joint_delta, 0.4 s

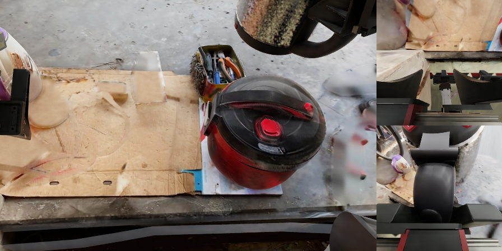R joints -19 97 143 -68 -43 -15, 374 -241 488, 85 44 -29, 45 -89 -3, 36. L joints 11 85 110 -88 4 11, 268 278 310, 45 2 -89, 0 -100 -2, 87. Camera -3 2 710, 58 -9 -81, -5 -100 7

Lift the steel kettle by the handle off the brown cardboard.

R427551529501485472464
